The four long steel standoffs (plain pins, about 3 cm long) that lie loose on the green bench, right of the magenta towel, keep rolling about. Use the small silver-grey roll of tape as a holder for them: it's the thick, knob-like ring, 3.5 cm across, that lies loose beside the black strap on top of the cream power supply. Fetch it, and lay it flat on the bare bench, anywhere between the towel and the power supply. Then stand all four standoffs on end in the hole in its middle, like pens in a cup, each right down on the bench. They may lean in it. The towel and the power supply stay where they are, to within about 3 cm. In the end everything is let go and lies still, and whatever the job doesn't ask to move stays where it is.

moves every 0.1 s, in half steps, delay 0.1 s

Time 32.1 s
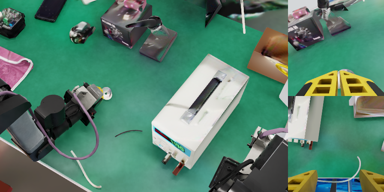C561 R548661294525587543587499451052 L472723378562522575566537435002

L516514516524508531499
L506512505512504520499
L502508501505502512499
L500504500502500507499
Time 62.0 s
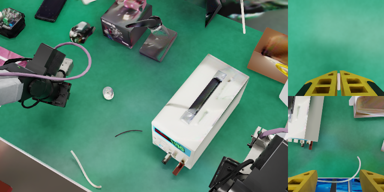C561 R548661294525587543587499451052 L446724372518587546594499466003

L609352535628538441499
L600350524621534437499
L589350512615532435499
L577378502599530442499
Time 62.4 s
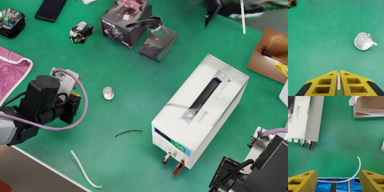C561 R548661294525587543587499451052 L456720370542556571586498450003

L566414493582528449499
L550458487559524464499
L539478488542520475499
L533460499534514479499
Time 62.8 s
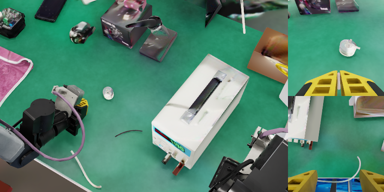C561 R548661294525587543587499451052 L460728367554540574581499441003

L530448505530510480499
L528438508528508482499
L523442507523508485499
L520446504520506488499
